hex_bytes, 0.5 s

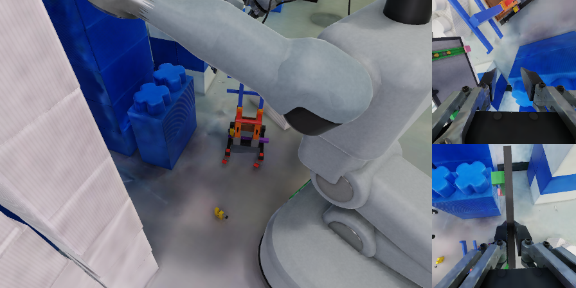R 75 503 1006, -56 81 20, 39 4 92, 11. L 10 542 840, -4 90 43, -67 30 -68, 37. Camera 1000, 0 75 67, 100 0 0

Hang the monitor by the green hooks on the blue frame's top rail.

5697347DE79B5FF649FFFA037127FA889770A799EE
